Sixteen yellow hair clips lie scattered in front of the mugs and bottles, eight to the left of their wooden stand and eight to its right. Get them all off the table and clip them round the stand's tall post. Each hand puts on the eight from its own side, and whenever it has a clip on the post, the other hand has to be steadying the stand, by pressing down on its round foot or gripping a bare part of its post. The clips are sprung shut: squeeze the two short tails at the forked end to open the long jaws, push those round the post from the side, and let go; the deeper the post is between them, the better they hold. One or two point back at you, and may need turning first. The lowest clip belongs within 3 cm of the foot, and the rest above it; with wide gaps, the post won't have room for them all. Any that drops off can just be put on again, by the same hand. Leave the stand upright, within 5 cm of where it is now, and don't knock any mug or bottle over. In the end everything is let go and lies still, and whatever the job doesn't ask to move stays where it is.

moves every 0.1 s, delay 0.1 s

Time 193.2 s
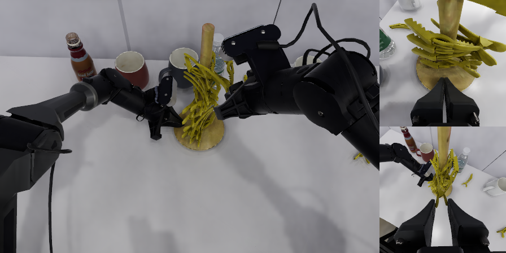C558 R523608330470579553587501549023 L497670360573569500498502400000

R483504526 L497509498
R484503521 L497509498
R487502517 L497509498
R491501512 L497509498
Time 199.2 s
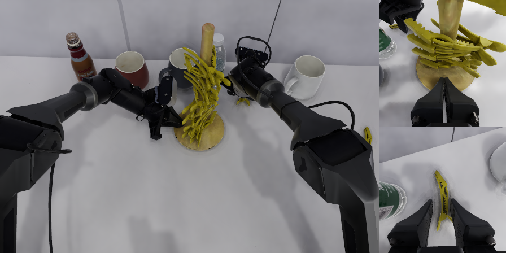C558 R541674384513587548595503469032 L497670360573569500498502400000

R500500500500500500473 L496509498
R500500500500500500473 L496509498
R500491499500500500487 L497509498
R500481499500500500494 L497509498
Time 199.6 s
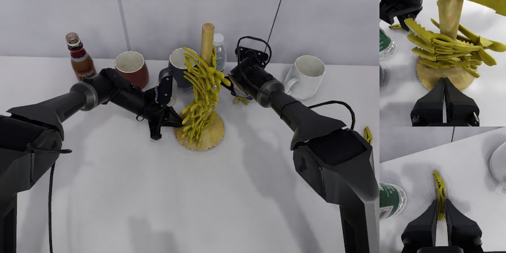C558 R541674384513587548595503469012 L497670360573569500498502400000

R504481494500496500494 L497509498
R507481490500493501494 L496509498
R513483477501480501490 L496509498
R517487466501469501490 L497509498
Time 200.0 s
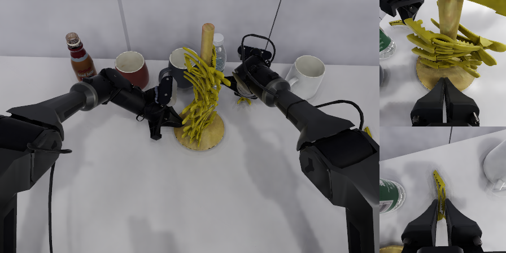C558 R544671381511588547597501475012 L497670360573569500498502400000

R514491461502464500490 L497509498
R507492461503463500490 L497509498
R499494466503468501490 L497509498
R494495470503473501490 L496509498
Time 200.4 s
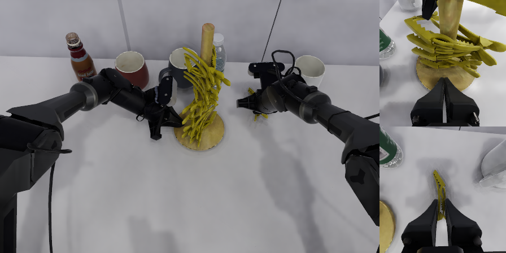C558 R550670367493588546599501512012 L497670360573569500498502400000

R493495480503482502490 L496509498
R494495486503488501490 L497509498
R495493494503494501490 L497509498
R497492499502498502490 L497509498
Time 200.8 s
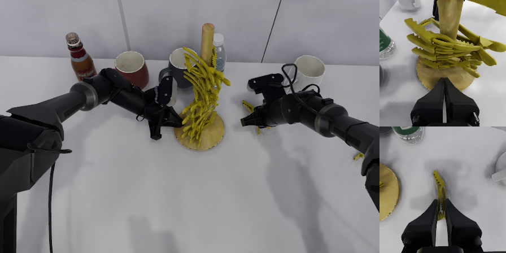C558 R549671360483588544594502533012 L497670360573569500498502400000

R497492502 L496509498
R498492502 L496509498
R498492502 L497509498
R498492502 L497509498
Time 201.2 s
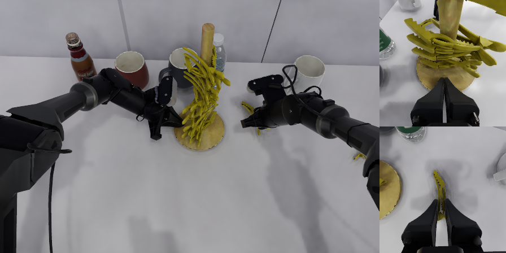C558 R549671359482588544594502534012 L497670360573569500498502400000

R498493502 L497509498
R499496502 L497509498
R499498501 L497509498
R499498501 L497509498
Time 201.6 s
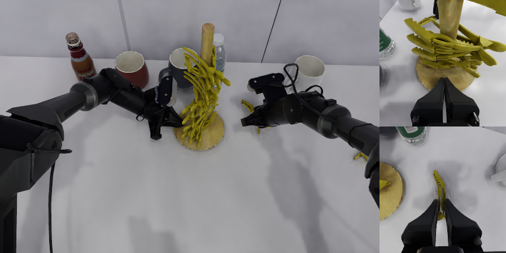C558 R549670359481587545594503533012 L497670360573569500498502400000

R500498501 L496509498
L496509498
L496509498
L497509498
L497509498
R500508501 L497509498
R500516501 L497509498
R500519501 L497509498
R501523497 L497509498
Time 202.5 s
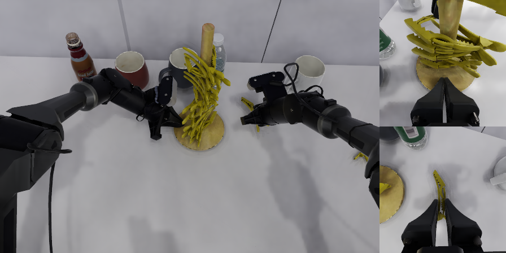C558 R548669361481586548594503533012 L497670360573569500498502400000

R501520495 L496509498
R501515495 L496509498
R501511496 L496509498
R501511495 L497509498
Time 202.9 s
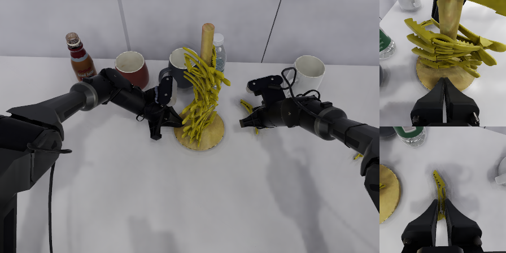C558 R548672361481586548594503533012 L497670360573569500498502400000

R501510495 L497509498
R501509496 L497509498
R500506497499500499522 L497509498
R500503498499500499522 L497509498
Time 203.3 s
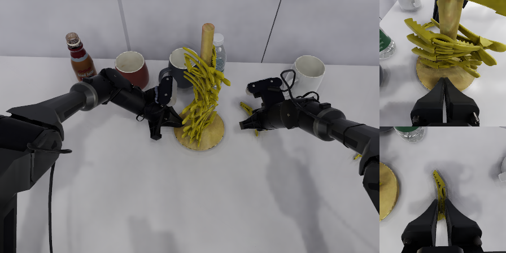C558 R548674360481586546594503533014 L497670360573569500498502400000

R500493498499500500516 L497509498
R500481499 L496509498
R500478498501497500505 L496509498
R500476499503496501505 L496509498
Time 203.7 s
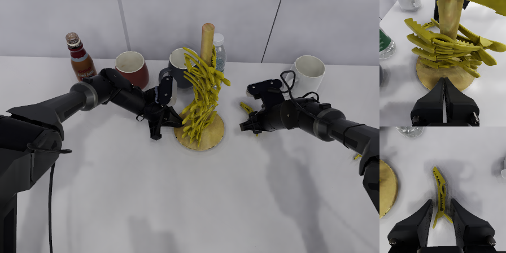C558 R549674359481588544594503533033 L497670360573569500498502400000

R503478496506492502512 L497509498
R506482489507489503509 L497509498
R508486485508486503512 L497509498
R507488485509486503508 L497509498
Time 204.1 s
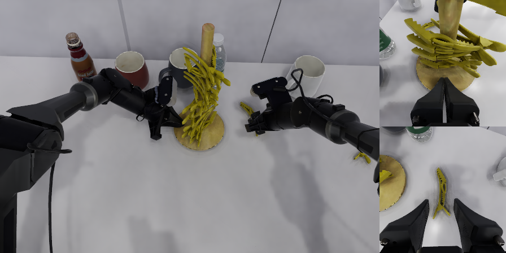C558 R550670356475585546591504542047 L497670360573569500498502400000

R506490488508488503507 L496509498
R506491489508489502500 L496509498
R504491492506492502500 L497509498
R503492494505494502500 L497509498
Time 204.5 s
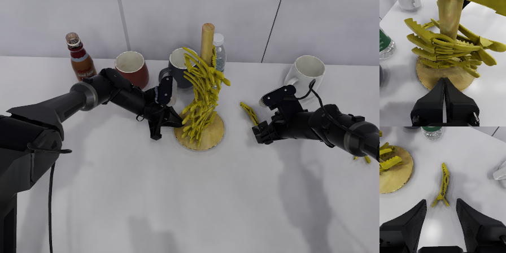C558 R552669353467582548585503553055 L497670360573569500498502400000

R500492496503497502500 L497509498
R498493498 L497509498
R497493499 L497509498
R497493499 L496509498
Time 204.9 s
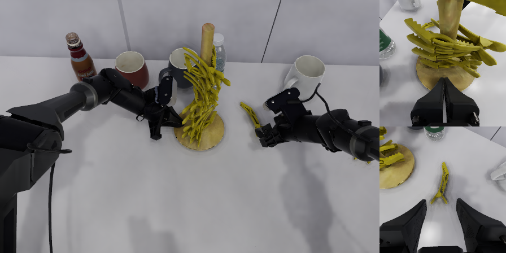C558 R554668352466580550583501556055 L497670360573569500498502400000

R497493499 L496509498
R497493499 L497509498
R497494499 L497509498
R498497499 L497509498
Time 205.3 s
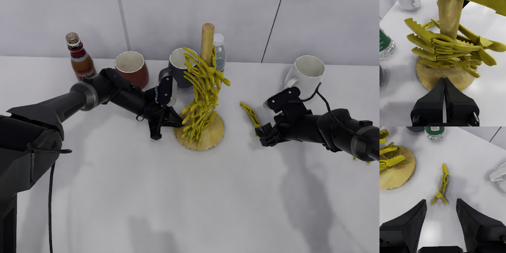C558 R554667352465579550583501556055 L497670360573569500498502400000

L496509498
L497509498
L497509498
L497509498
